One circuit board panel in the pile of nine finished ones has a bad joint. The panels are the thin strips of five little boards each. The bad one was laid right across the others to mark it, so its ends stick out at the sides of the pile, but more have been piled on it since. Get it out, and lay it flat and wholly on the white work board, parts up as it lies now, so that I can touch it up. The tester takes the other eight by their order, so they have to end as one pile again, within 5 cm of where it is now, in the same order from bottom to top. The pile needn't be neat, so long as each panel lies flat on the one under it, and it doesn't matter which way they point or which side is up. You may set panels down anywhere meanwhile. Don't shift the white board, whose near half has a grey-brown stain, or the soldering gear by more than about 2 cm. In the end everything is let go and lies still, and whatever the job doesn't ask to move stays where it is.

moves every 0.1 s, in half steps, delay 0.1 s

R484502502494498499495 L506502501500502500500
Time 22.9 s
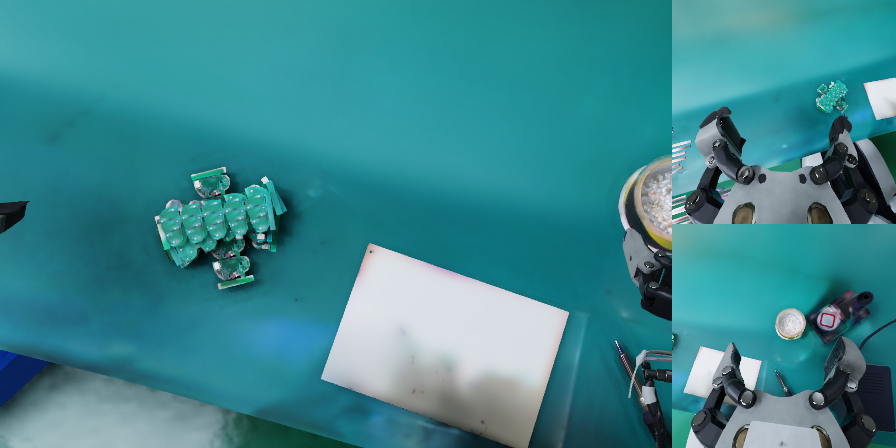C577 R576715297509561579599498490121e561704176 L426707309540560569587499450120e402692190

R470502503487496499500 L513506503498504500500
R430502509477490499486 L531514507499510502494
R400504510469486499488 L544520510499516502494
R382504514469482501481 L552524510497518503491
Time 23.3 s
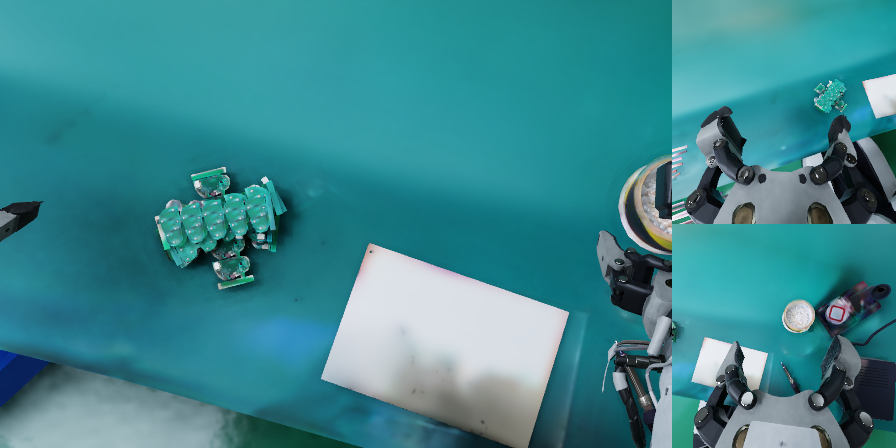C577 R567717297507572569600496494110e564704183 L430709310543561567584500446117e402693192

R384504514473482500487e591464595 L548526513497516505494
R384510512478484501481e671416609 L548530511497518503492
R405516507477484491487 L548530511497518503495
R409518506483484490481 L546532509497516503492
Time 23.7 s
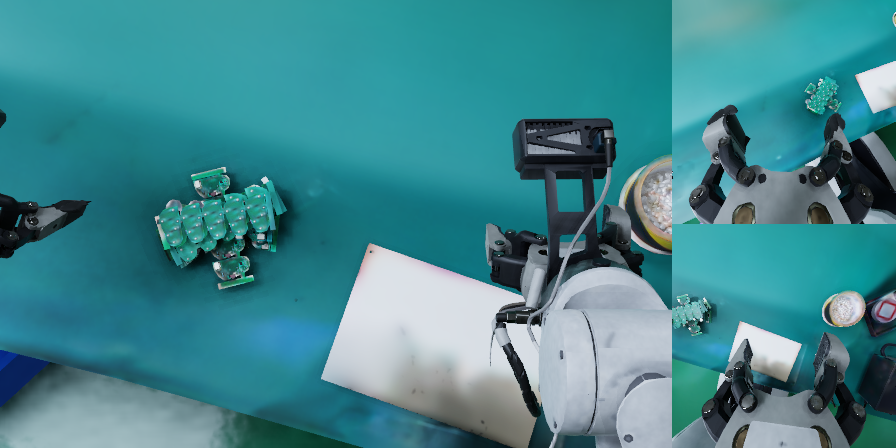C577 R541719298497584554600501505088e578697202 L440715312549564560577500436107e401694198

R401516508488484495487 L546534509497516503494
R391524502492486500482 L542538510497518503492
R389524502496488501488 L542538510499518502495
R388530497499488502481e448504541 L537540509497516503493
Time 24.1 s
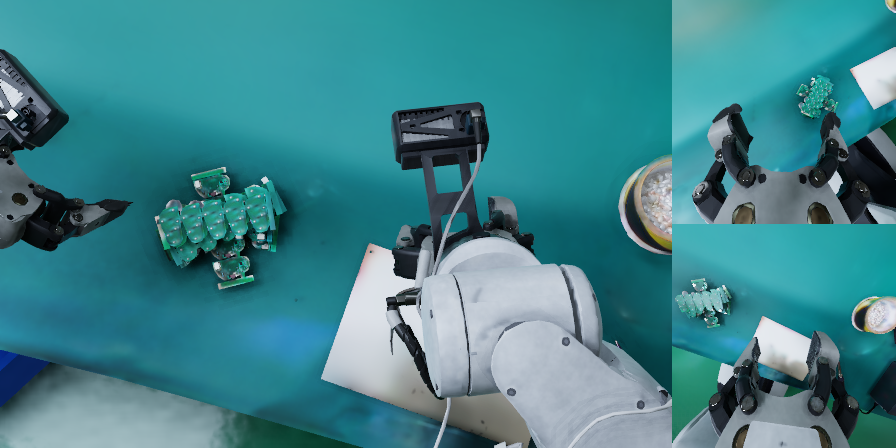C577 R521723299494588547599499514066e580689219 L448722314554566552569501428098e401696205

R389534494500488502487e448506533 L537542507497516503495
R393538491506490501491 L533542508497516505500
R392540489511492503500 L532546506497518503500e482496537
R392546481514490505500 L530546505497518503500e477492539
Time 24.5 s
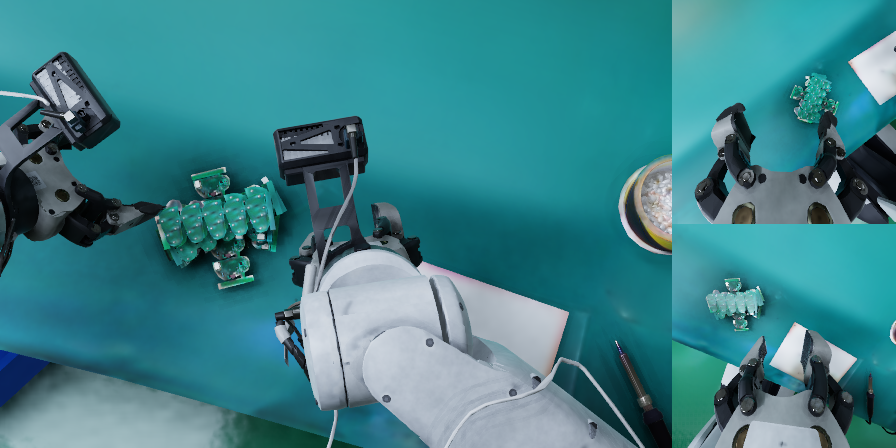C577 R500730299490586550598500521051e569691224 L456730315559568544560500420092e401696211

R394550481516492504500 L524552504497516505500
R412546478516494504500 L519542503497514505500
R429540480514494505500e442538448 L515536502497512503500e483492531
R455528486509498504500e452532448 L509522504499508502500e473488525
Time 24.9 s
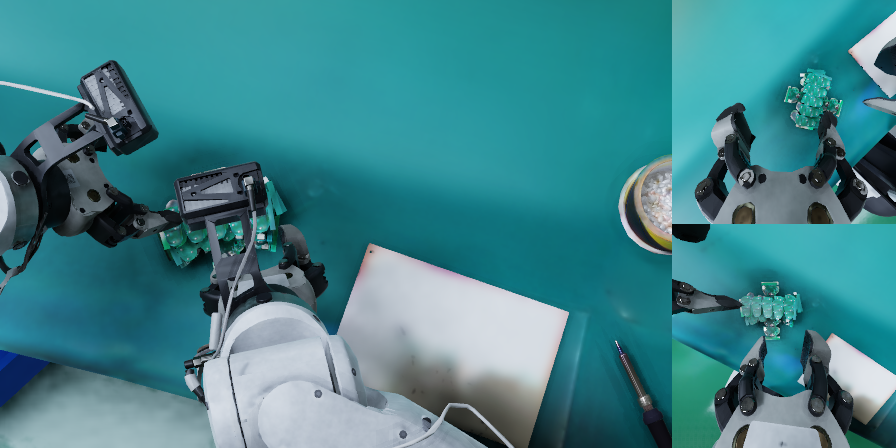C577 R481738297485579560597499526050e558697220 L460739316561570536551500414092e398696217

R470522485503500503500 L504516501
R486510495 L504506501
R493504498
R498500499
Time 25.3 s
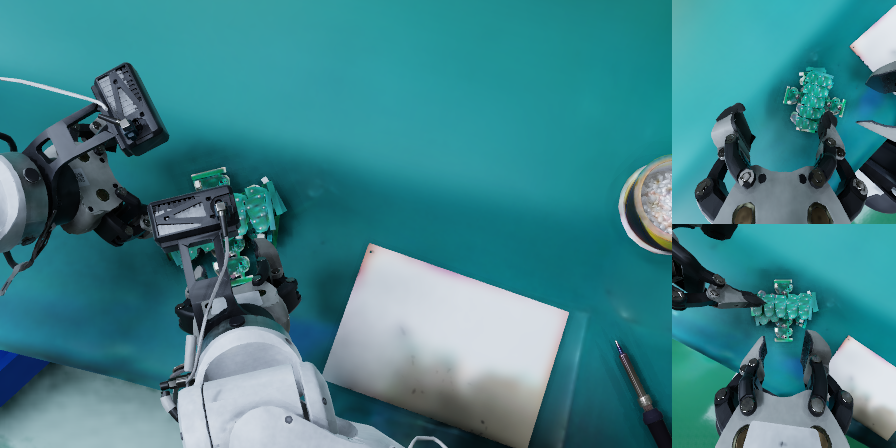C577 R476741295483577562597500526050e552701214 L461741316561571534549500413092e396694220

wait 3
R495510503 L497504503
R493522506 L495510505
R494542508 L494518508
R494556510e471512472 L492524508500502498500e477488516
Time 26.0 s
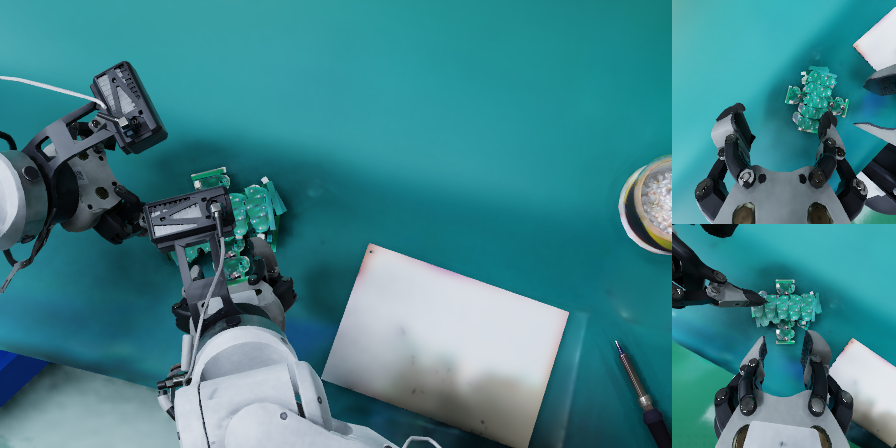C577 R475744296483576562596500527050e551701213 L461743317561571535549500413092e395694221

R497554505e470512470 L493524506e473484517
R500546498 L490522502
R500528500 L498514500
R500518500 L500508500
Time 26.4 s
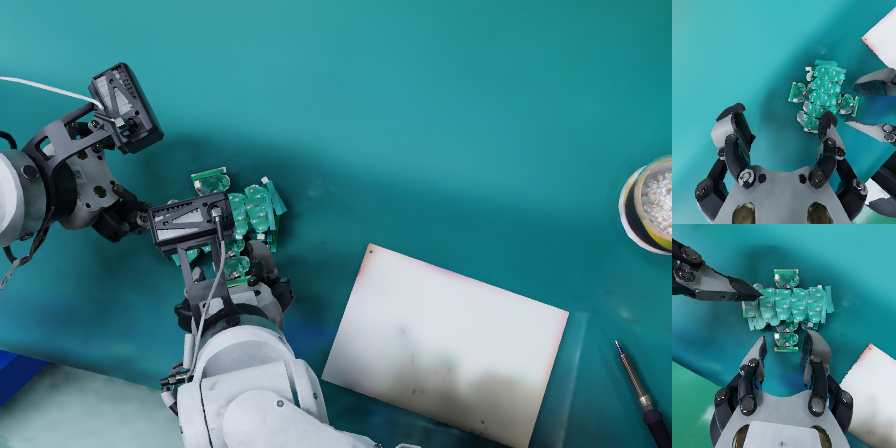C577 R475753297483576562596500527050e547703209 L460747318562570534548499412092e393692223

R500508500 Le489492505
Le489492505
hold
hold
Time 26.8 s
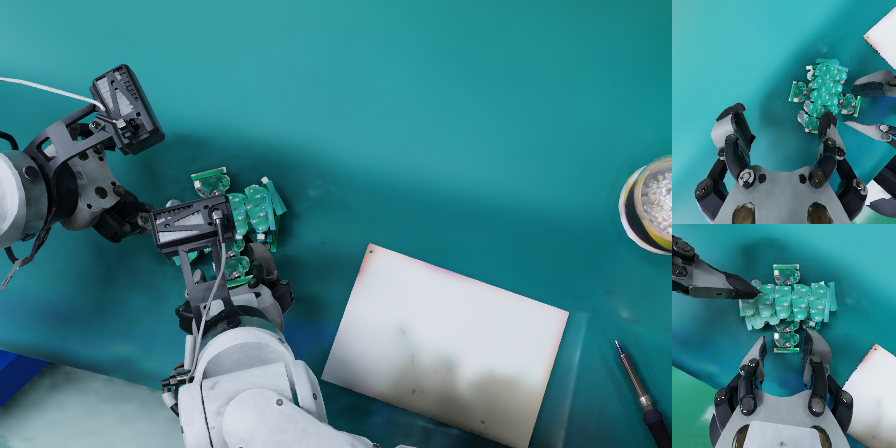C577 R474755297483577562596500527050e546703208 L460748318562570534548500412092e391692224

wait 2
R500500500500500500490 L498504500
R500500500500500500490 L498506500
R500500500500500500473 L500508500
R500500500500500500478 L502508500
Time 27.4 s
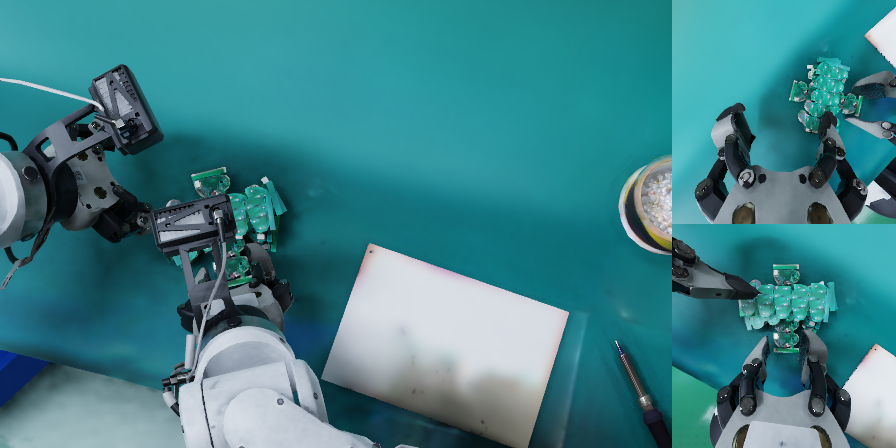C577 R475755297483577562596500526039e546703208 L459748318562570534548499413092e391691224

R500500500500500500485 L501508498e487492507
R500500500500500500485 L501508498e485490508
R500500500500500500485 L498510499
L500508500
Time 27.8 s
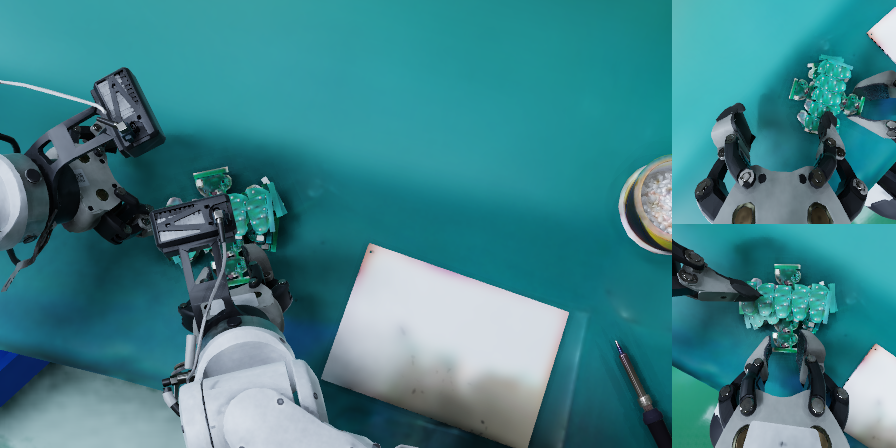C577 R475755297483577562596500526036e546703208 L460750318562570534548499412092e390691225

Re491504490 L500508500
Re491504488 L500508500
L501510498
L501510498
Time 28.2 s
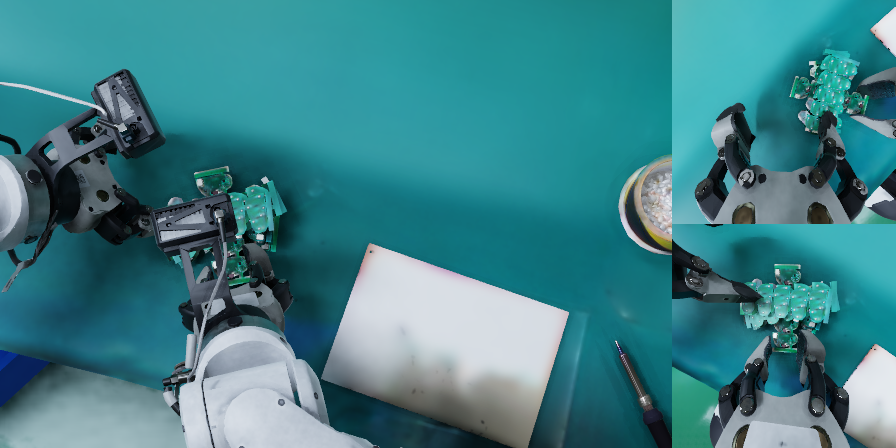C577 R475755297483577562596500526036e545703207 L459751318562570534548500412092e390691225

L500500500
hold
hold
hold
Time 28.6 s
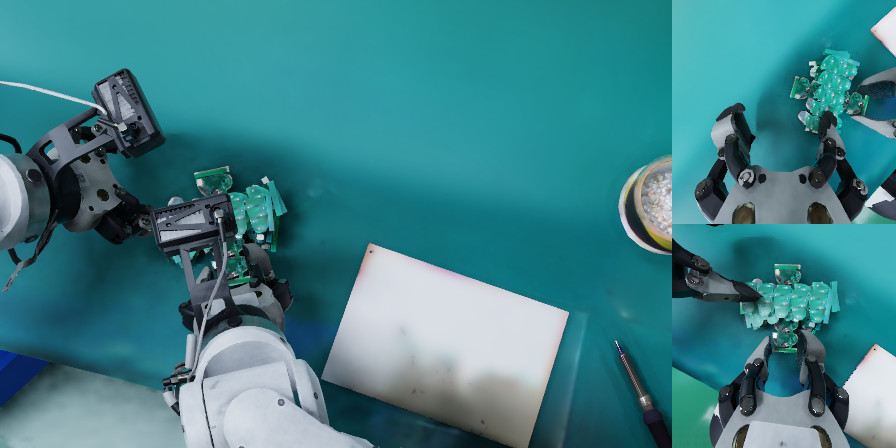C577 R475755297483577562596500526036e545703207 L459751318563570534548499412093e390691225

L500504500
L500506500
L500506500
L500506498
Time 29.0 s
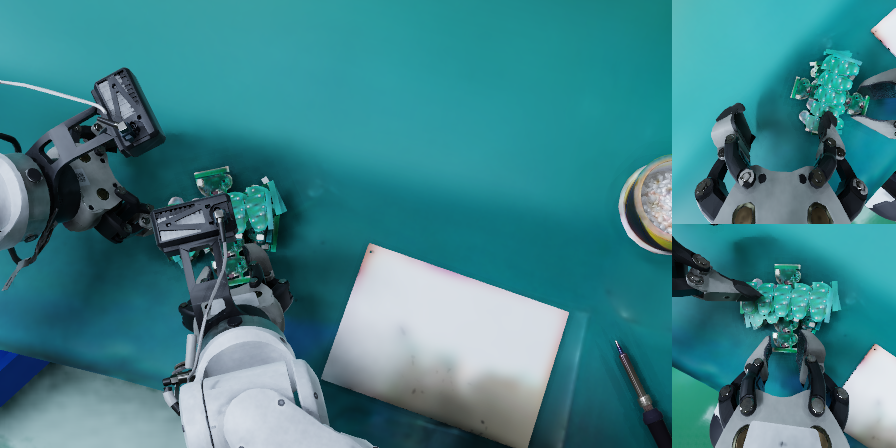C577 R475755297483577562596500526036e545704207 L459751319563570534548500412093e390691225

L501506498
L501506498
L501506498
L501506496
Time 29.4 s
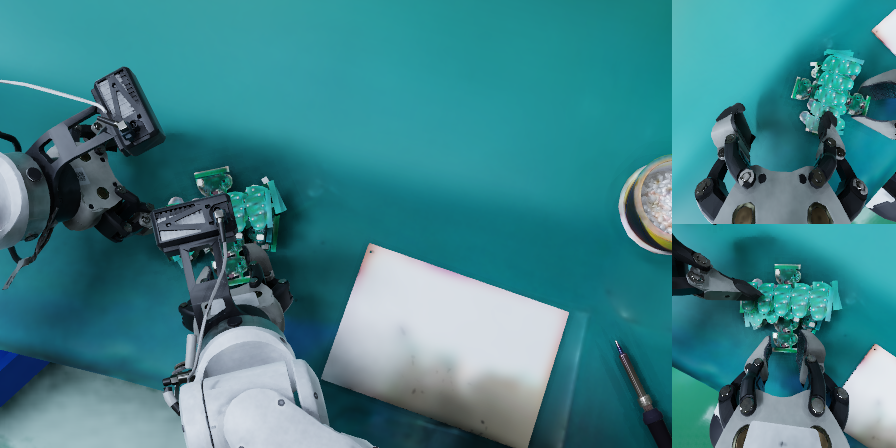C577 R475755297483577562596500526036e545704207 L459751319563570534548500412093e390691225

L501506496
L501504496
L502506493
L503510489
L503508489
L502508489
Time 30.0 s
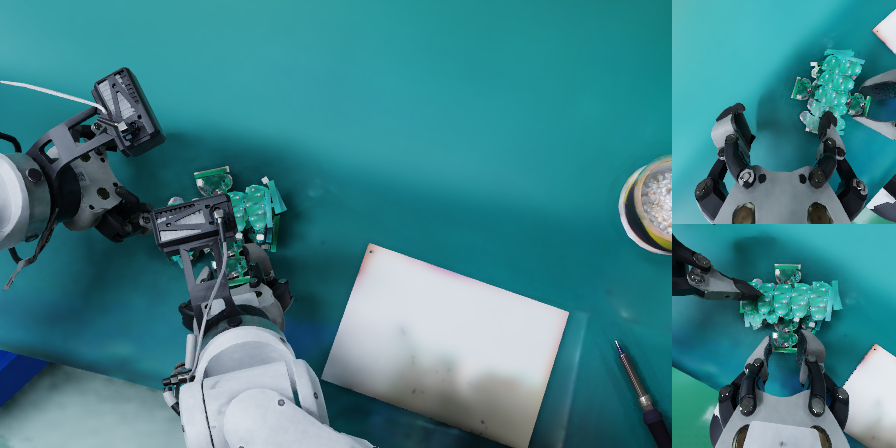C577 R475755297483577562596500526036e545704207 L459751319562570535548500413093e390691225

L502510491
L502510491
L502510491
L502508491
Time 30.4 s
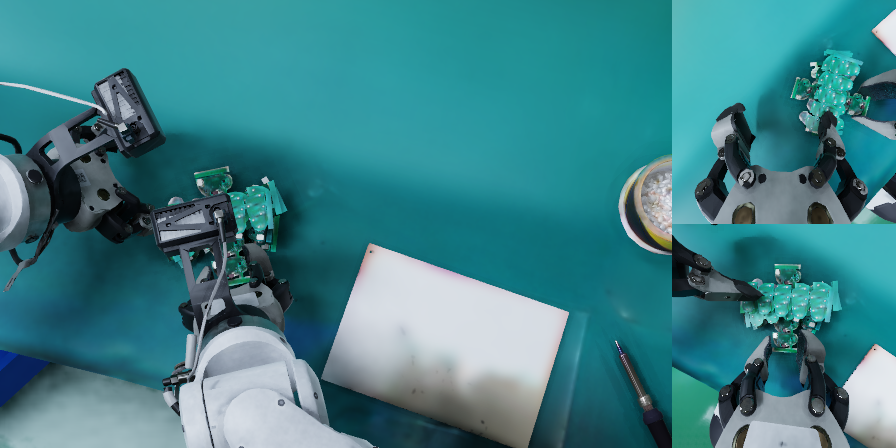C577 R475755297483577562596500526036e545704207 L459751319562570535549500413092e390691225

L502508491
L502510491
R504500501 L502510491
R508500500 L502510491
R519498502 L502512491
R530496505 L500512492
R541498508 L498512492
R553500514 L496512493
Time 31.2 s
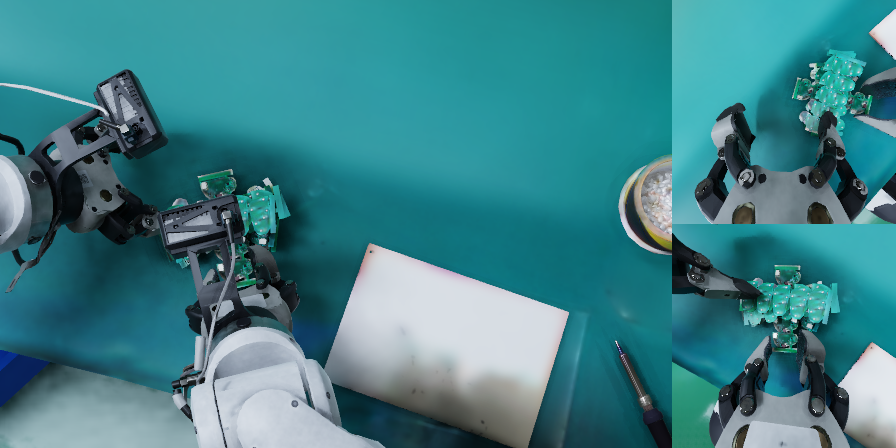C577 R477754296481577561596501528036e548704206 L460751318563569535548500412092e390691225

R564502519 L496512493e488492503
R569502522 L497510495e486492503
R572500526 L495510495
R572500526 L495510495
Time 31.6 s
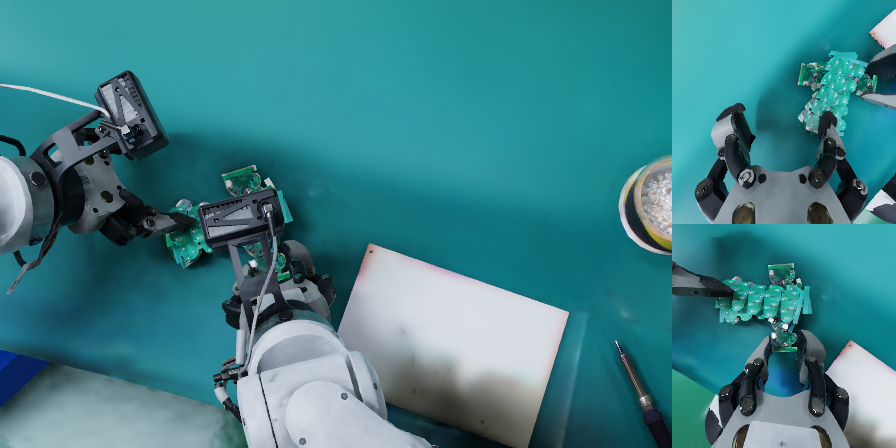C577 R485755298481577561596501528035e554704205 L460751318563569535548500413092e389690226

R572498526 L495510495
R572498526 L495508495
R560484510 L495508495
R550468494e530498478 L497508495
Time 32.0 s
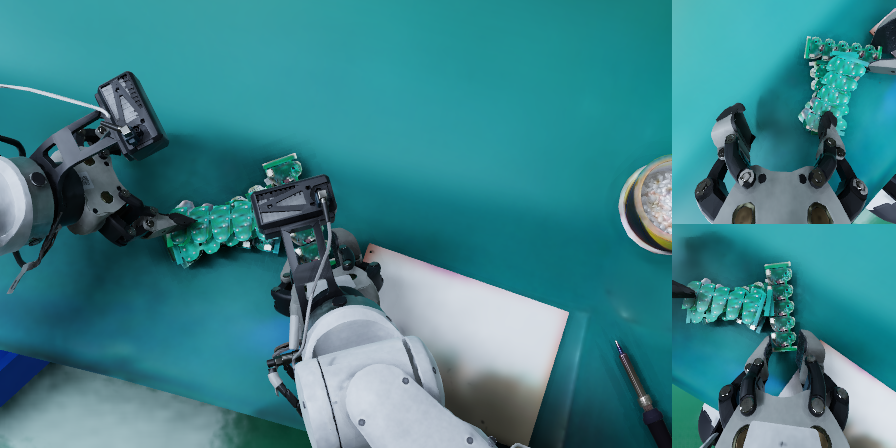C577 R496754301482577561596501528035e560703204 L460752318563570534548500412092e389690226

R528474495e515500484 L497506497
R515492501 L497506497
R509500504 L497506497
R509500504 L497506497
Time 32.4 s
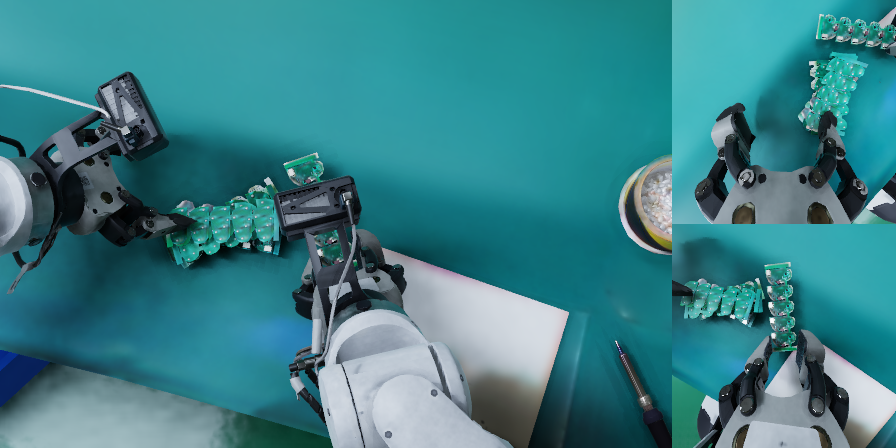C577 R500751300482577562596501527035e563703202 L460752318563570534548500412092e389690226

R509500504 L497506497
R509500504 L497506497
R507500504 L497506497
R505500503 L497506497
L497506497
L497506497
L497506497
L497506497
R504492491500496500490 L497496495
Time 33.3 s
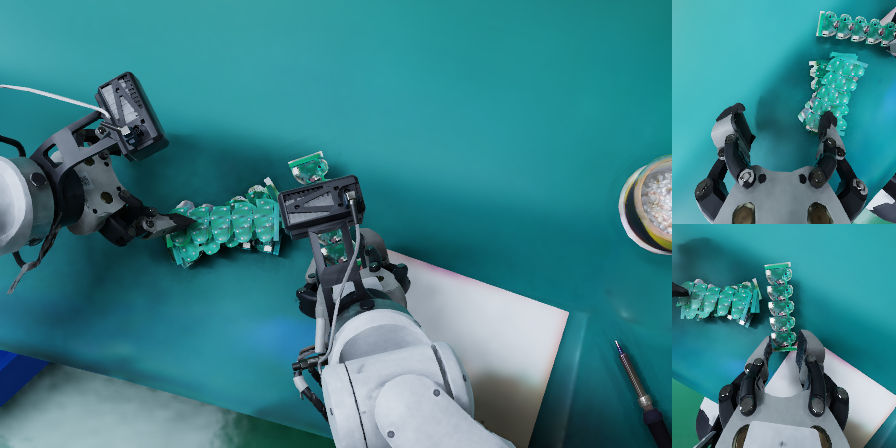C577 R501751300483577562596500527035e564703201 L460752318563570534548500412092e389690226

R509486479500492498490 L495486495
R528476454498480499490 L484456494
R544470436496468499490 L476430494
R567474436495468497490 L463424493
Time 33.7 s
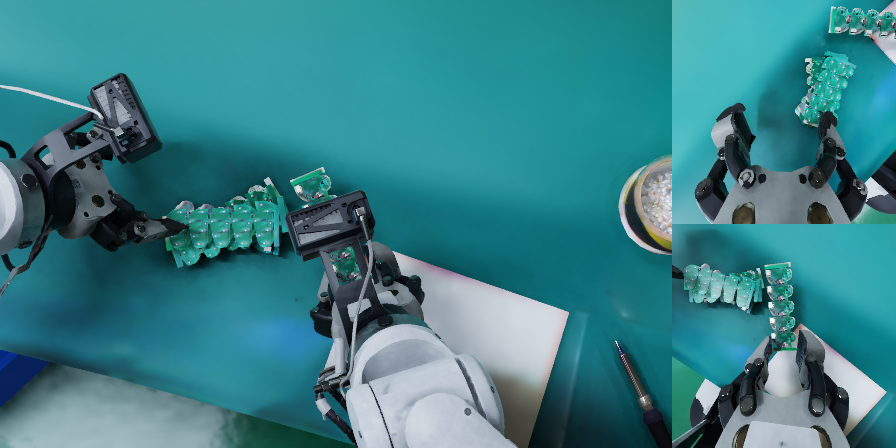C577 R505747294477577559593500537035e571700198 L458747316562571533548498412092e386688224

R574482441495468495490 L455432484
R581496443495468495490 L462452487
R584504449495468497490 L473470492
R583522451495468495490 L489484497
